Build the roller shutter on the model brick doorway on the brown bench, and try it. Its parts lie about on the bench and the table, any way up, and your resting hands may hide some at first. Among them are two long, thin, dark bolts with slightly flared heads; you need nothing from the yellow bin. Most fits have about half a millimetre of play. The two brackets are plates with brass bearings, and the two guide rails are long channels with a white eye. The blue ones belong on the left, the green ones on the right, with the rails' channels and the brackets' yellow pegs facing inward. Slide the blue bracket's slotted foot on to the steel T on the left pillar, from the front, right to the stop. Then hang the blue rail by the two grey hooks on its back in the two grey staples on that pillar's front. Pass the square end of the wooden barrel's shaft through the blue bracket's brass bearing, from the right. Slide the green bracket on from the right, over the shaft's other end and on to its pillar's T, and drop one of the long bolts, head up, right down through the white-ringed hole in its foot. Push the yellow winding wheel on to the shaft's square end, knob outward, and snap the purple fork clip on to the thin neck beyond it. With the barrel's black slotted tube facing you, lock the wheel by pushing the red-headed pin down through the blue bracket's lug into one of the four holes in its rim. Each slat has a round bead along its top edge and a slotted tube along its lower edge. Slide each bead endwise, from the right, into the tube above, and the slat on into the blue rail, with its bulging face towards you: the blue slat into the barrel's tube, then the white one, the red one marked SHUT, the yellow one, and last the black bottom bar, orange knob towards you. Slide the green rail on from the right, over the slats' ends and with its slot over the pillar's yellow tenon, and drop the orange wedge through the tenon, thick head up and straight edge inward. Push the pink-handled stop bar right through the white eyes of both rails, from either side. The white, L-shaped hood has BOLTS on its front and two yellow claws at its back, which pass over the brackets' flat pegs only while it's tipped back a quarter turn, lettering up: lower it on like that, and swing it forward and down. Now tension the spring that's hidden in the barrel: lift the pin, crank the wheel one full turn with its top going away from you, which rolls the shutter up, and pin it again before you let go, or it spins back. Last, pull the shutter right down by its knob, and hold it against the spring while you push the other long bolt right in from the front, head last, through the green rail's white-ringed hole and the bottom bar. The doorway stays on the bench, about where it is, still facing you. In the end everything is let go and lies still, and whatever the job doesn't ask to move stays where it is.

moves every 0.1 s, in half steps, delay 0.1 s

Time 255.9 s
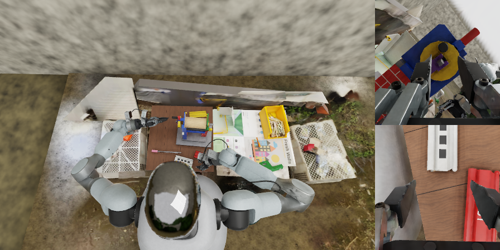C571 R515821290450586504527511596062e624730238 L469773351598484509493423436029e374744265

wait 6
R487524500
R478542501
R477544498502500499500
R482538500
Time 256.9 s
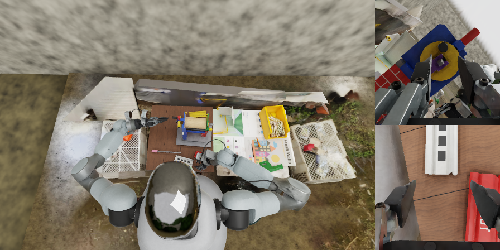C571 R513826290450586505527510596062e622733239 L469773351598484509493423436029e374744265

R483530497
R493518499e497502517
R496514500e500498518
R497514504
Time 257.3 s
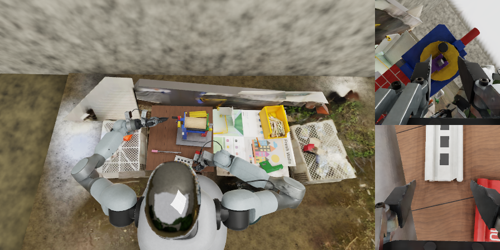C571 R510831290450586505527510596062e620737241 L469773351598484509493423436029e374744265

R495516503
R494512501
R496510500
R496510500e499498516
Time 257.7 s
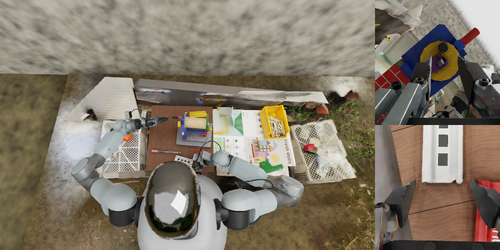C571 R509833290450586505527510596062e619738242 L469773351598484509493423436029e374744265

R496512500e498496519
R496512502
R498506501
R498502501500500500475
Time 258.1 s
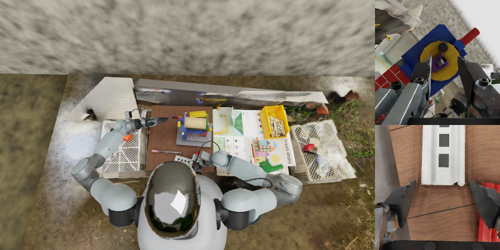C571 R508835290450587505527510596062e618738244 L469773351598484509493423436029e374744265

R501500502500500500475
R501500502500500500481
R500502500500500500488
R500502500500500500488
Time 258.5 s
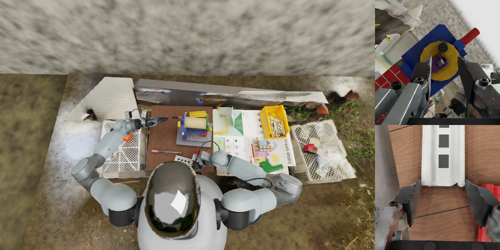C571 R508835290450586505527510596050e618737244 L469773351598484509493423436029e374744265

R502502499500500500488
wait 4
R502476499
R504450500502500499490
R512430516514500498490
R523428527526498494490
R539446532537498494490
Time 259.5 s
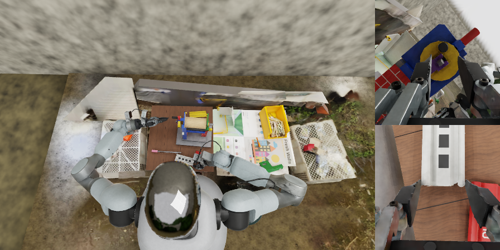C571 R510826292452587510527504596050e621732242 L469773351598484509493423436029e374744265

R549462534545500492490
R556474529544500490490
R552476526544498490490
R555478527544498490490
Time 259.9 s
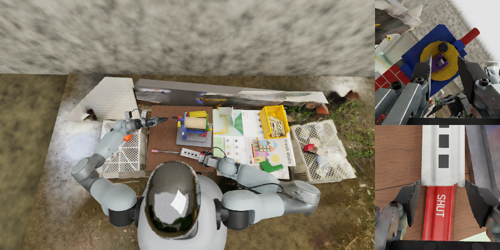C571 R521819301457582538526471592050e627721235 L469773351598484509493423436029e374744265

R558478526542498491490
R561478527542498491490
R564478528543498489490
R566480527543498489490
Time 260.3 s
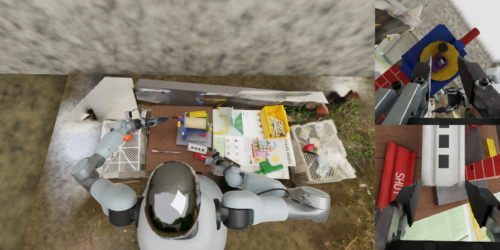C571 R531814308461569560522443579050e630712230 L469773351598484509493423436029e374744265

R566478529544496490490
R570478527543496489490
R573480528543496489490
R570478527543496489490
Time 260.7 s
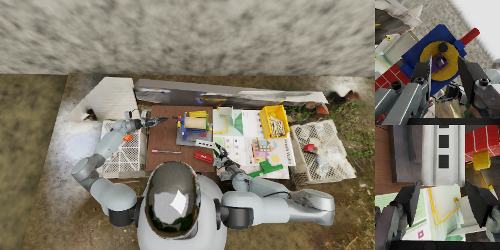C571 R546807316463545581514416553050e631707227 L469773351598484509493423436029e374744265

R572478526543496489490
R567474526543494489490
R570474527543494489490
R557466533546494490490
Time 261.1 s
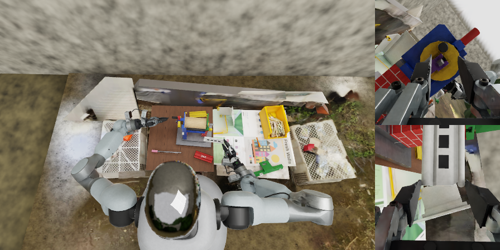C571 R559800322461519590506403523050e630709227 L469773351598484509493423436029e374744265

R545458539546494490490
R510468535531496495490
R487480528516500497490e491534495
R475484516511500499490e492528493
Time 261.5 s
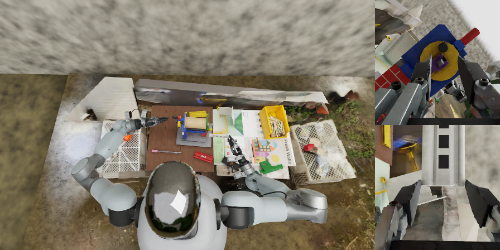C571 R565793328458498591500400498050e629715228 L469773351598484509493423436029e374744265

R481490511507500501490
R490494507
R498494505
R500494504
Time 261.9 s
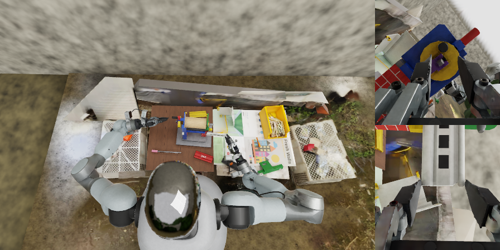C571 R562792329458495591500400494050e628719227 L469773351598484509493423436029e374744265

R500494504
R500494504
R499496503
hold
hold
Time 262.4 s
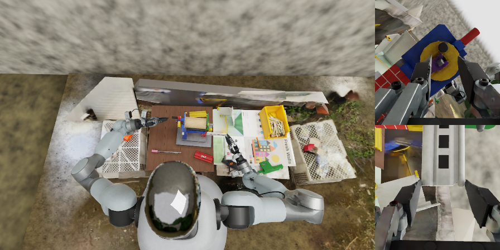C571 R562792330458494591500400494050e628719227 L469773351598484509493423436029e374744265

hold
R491498500502500499490
R483498501504500498490
R485500501
R489500501
R491500500
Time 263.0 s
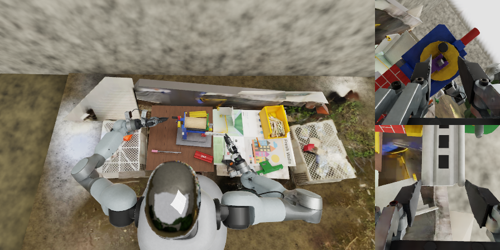C571 R559791330458493591499400492050e628720227 L469773351598484509493423436029e374744265

R493500499
R493502499
R491502500
R491502500
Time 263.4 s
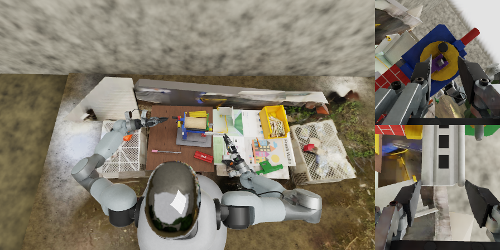C571 R558791330458493591499400492050e627721227 L469773351598484509493423436029e374744265

R491500500
R489500501
R491500500
R495502498
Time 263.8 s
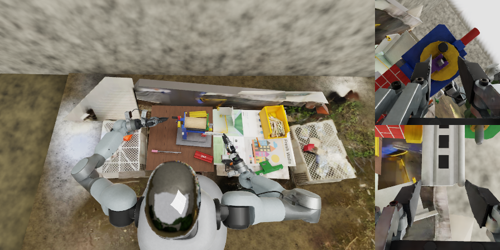C571 R556791331458493591499400492050e627722228 L469773351598484509493423436029e374744265

hold
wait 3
R476502500498500501490
R453502504494500501490
R439500502490500502490
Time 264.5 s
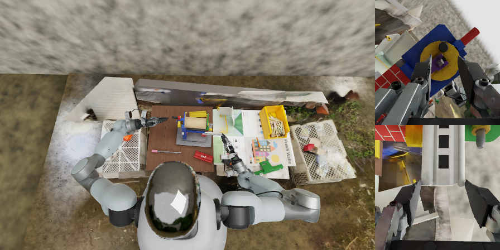C571 R553792331458494591499400493050e627723228 L469773351598484509493423436029e374744265

R441498501492500502490
R439498502492500502490
R444500502492500502490
R462500500495498503490
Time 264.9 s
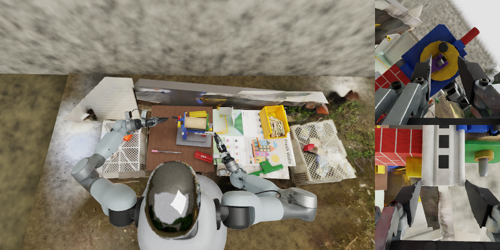C571 R542792332459499591499400499050e626726229 L469773351598484509493423436029e374744265

R470500501496498502490
R472500502496500500490e494516492
R470500501e493518490
R478500499496500502490
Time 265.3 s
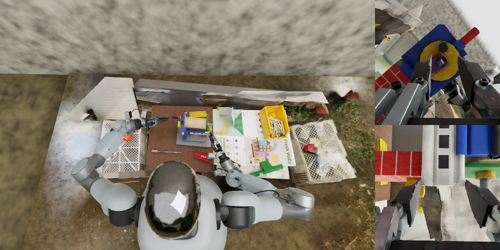C571 R535792332458502591499400502050e624729229 L469773351598484509493423436029e374744265

R485500501
R489498501
R490498502
R489500501
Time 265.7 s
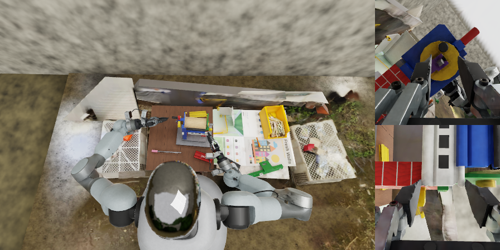C571 R532792332458503591500400503050e624731228 L469773351598484509493423436029e374744265

R489500501
R489500501
R489500501e495512489
R491500500e494510487
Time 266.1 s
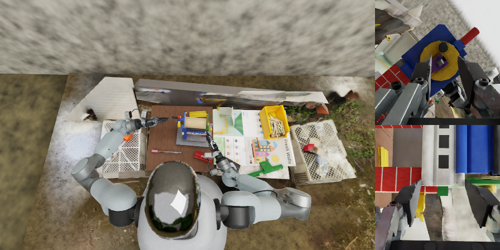C571 R530792333458503591500400503050e623732228 L469773351598484509493423436029e374744265

hold
hold
hold
hold
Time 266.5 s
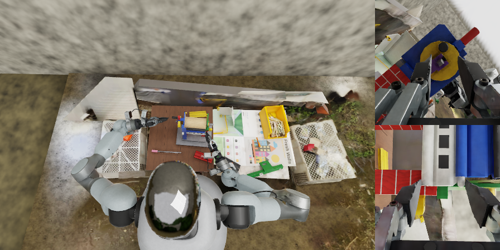C571 R529792333458503591500400503050e622733227 L469773351598484509493423436029e374744265

R500500500498500501514
R500500500498500501507
hold
hold
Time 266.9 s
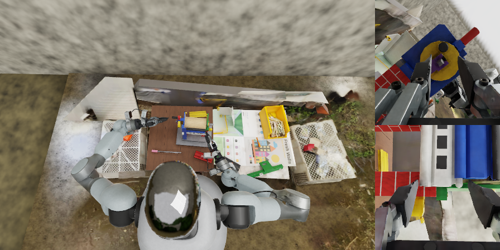C571 R529791333458503591500400503057e622733227 L469773351598484509493423436029e374744265

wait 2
R517502499
R534500497
R528518502
R511534506
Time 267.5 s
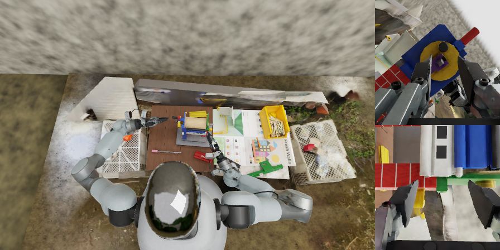C571 R533792332458503591501400504057e623731227 L469773351598484509493423436029e374744265

R501536506
R500528504
R493514503e489520492
R486504502e489518492
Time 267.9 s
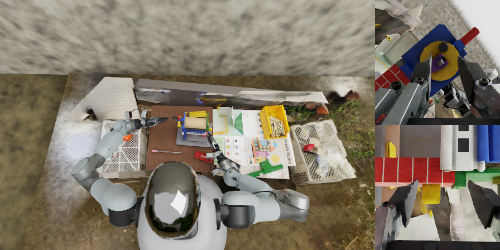C571 R533797333458504591500400504057e622734227 L469773351598484509493423436029e374744265

R486500502
R492498502
R492498502
R489498501
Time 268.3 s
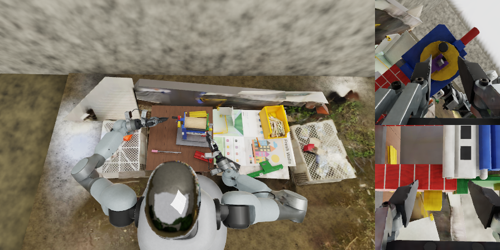C571 R531798333458504591500400504057e620737226 L469773351598484509493423436029e374744265

R487498501
R486498502
R487498501
R492498502
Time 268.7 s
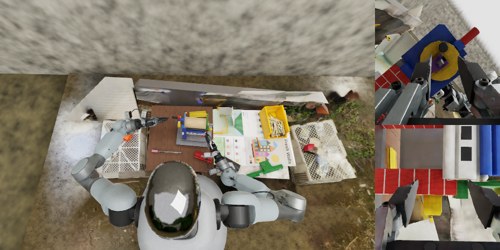C571 R529798334458504591500400504057e620738226 L469773351598484509493423436029e374744265

R496500500e495508494
Re496506491
hold
hold
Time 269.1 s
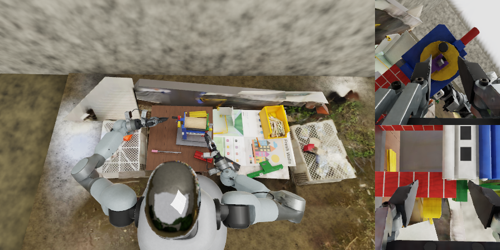C571 R529798334458504591500400504057e620738225 L469773351598484509493423436029e374744265

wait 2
R543492484
R587484468
R569492477
R519496493
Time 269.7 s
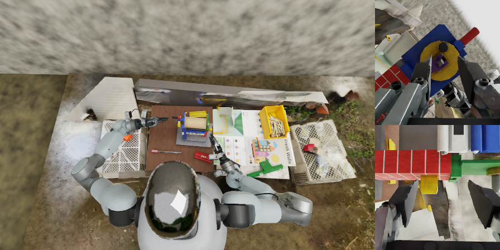C571 R538796330458503591500400504057e623732223 L469773351598484509493423436029e374744265

R497496499
hold
hold
hold
R503506492490502502516
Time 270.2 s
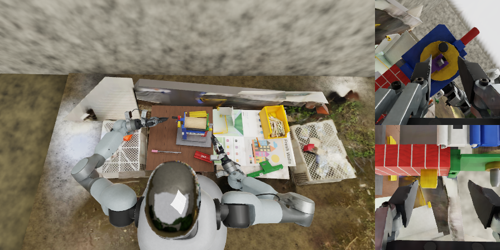C571 R539796330458504591500400504057e624729223 L469773351598484509493423436029e374744265

R508512485478504506516
R508518474466504507513
R507520468458504509505
R506516466457502511500
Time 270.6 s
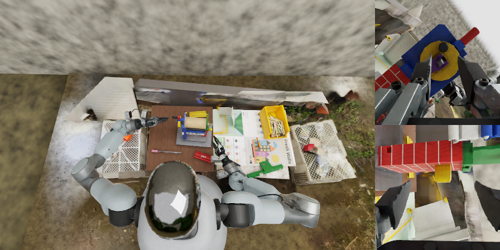C571 R542800326461520590505403523072e626723223 L469773351598484509493423436029e374744265

R506516466459504511500
R507518468458504509500
R504518465456504510500
R508514470458504509500
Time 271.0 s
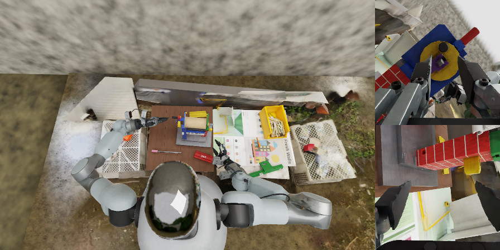C571 R544806318462546580513417554073e630710224 L469773351598484509493423436029e374744265

R507512472459504511500
R510514473460504510500
R510516473460504510500
R511518473458504509500
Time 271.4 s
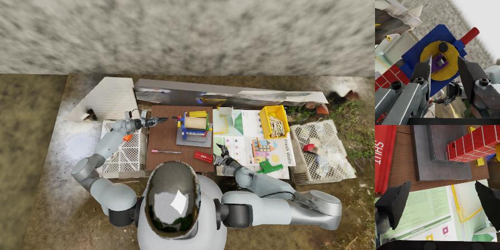C571 R545810311460564566521436574073e631700225 L469773351598484509493423436029e374744265

R513516476458504509500
R514514478460504508500
R518518478460504508500
R521522479460506508500
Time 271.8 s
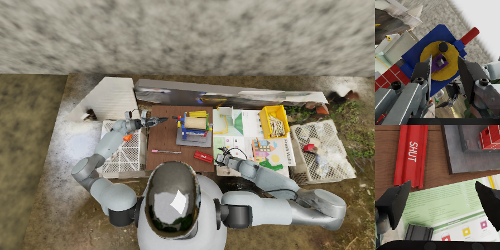C571 R547815302456580539527470591073e631697226 L469773351598484509493423436029e374744265

R521522479460506508500
R518520483463506506500
R516518488468506506500
R512514492476504505500
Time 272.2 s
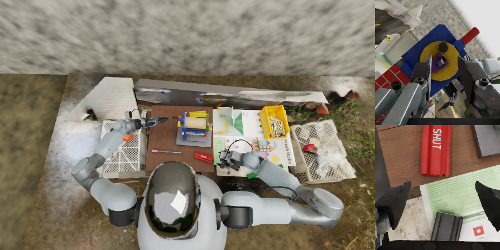C571 R549819296452586518531497595073e631701226 L469773351598484509493423436029e374744265

R512510497484504503500e496534497
R505504502492502502500e497522495
R505504502
R503502501
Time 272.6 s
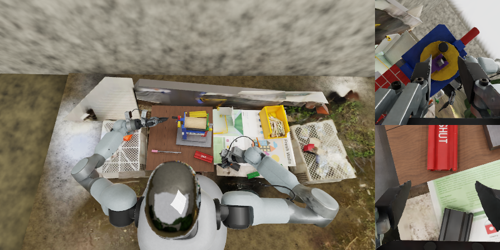C571 R550821295450586508533511594073e630707226 L469773351598484509493423436029e374744265

hold
hold
R490524502
R479542503
R474544501
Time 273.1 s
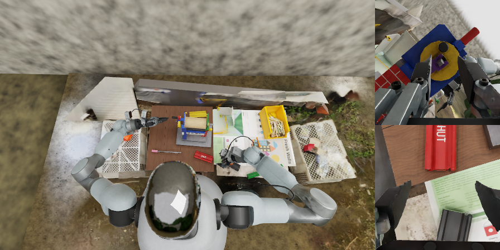C571 R550823295450586508533510594073e630709226 L469773351598484509493423436029e374744265

R480536505
R486528507
R493516503
R496514502
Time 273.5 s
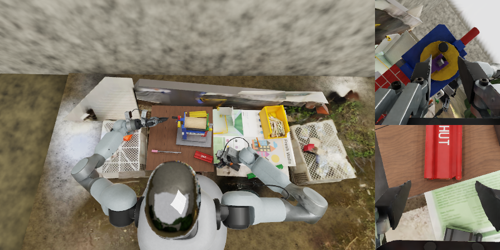C571 R545830295450586507532511594073e628719227 L469773351598484509493423436029e374744265

R495516503
R492516502
R495512503
R497510504
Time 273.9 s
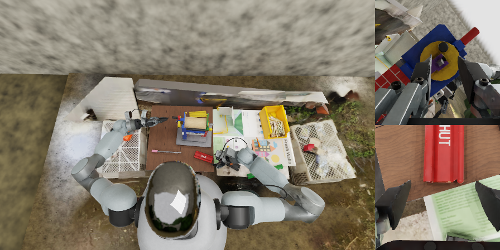C571 R543833295450586507532511594073e627722228 L469773351598484509493423436029e374744265

R497510504
R496510502
R496512502
R498508501
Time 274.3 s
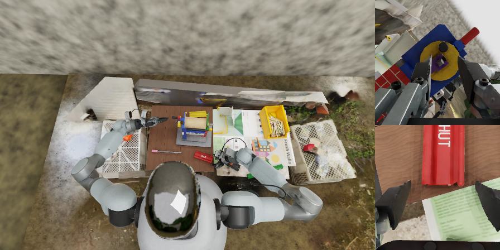C571 R542835296450586508532511594073e626724228 L469773351598484509493423436029e374744265

R501504502502502499465
R503502501501500497465
R501500497499500498473
R500502496498500501488
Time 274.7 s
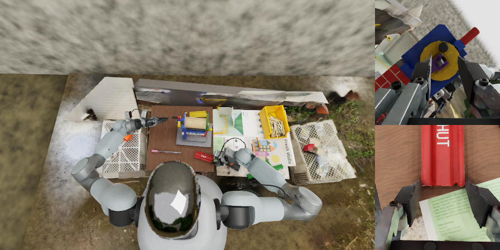C571 R542835297450586509533510594050e626724228 L469773351598484509493423436029e374744265

R501502497498500501488
R501502497500500500488
hold
hold
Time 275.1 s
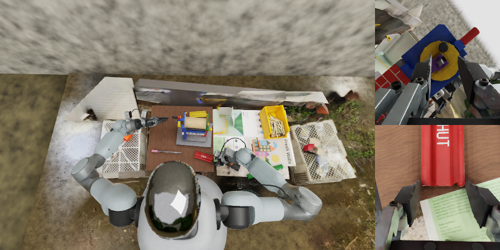C571 R542835296450586508533510594050e626724228 L469773351598484509493423436029e374744265

hold
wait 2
R502476499
R502450499502500499490
R507432514516498497490
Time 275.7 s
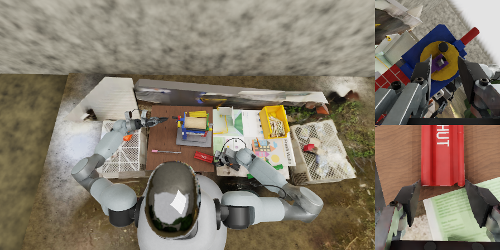C571 R543834296450586508533511594050e627723228 L469773351598484509493423436029e374744265

R510430522526496494490
R513446523536496492490
R515462528543494493490
R518474520542494491490
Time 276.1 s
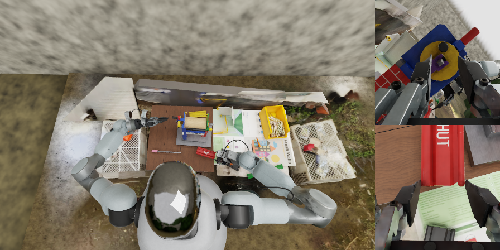C571 R546822301454586524532492594050e630709226 L469773351598484509493423436029e374744265

R521480521544494490490
R518482520544494490490
R520484519542496491490
R519482522542496491490
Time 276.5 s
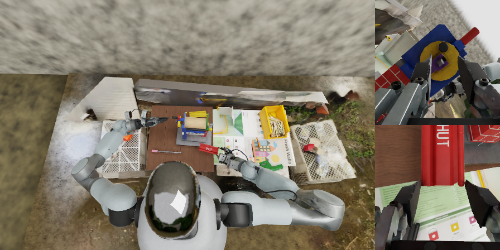C571 R550817308458576550527458587050e631698225 L469773351598484509493423436029e374744265

R522484523542496491490
R525486526544496490490
R524488524544496490490
R525488526542496491490
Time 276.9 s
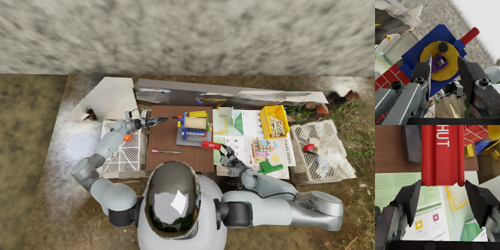C571 R555811315461555574519426565050e631700224 L469773351598484509493423436029e374744265

R528488527542498491490
R529488528544498490490
R529490528543498489490e485568467
R532490531545498488490e482572466
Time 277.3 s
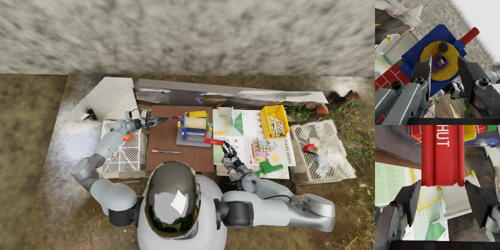C571 R559807320460531586512408538050e630710221 L469773351598484509493423436029e374744265

R536484534546500490490
R534486535546498490490
R532484536546498490490
R514490531532500492490
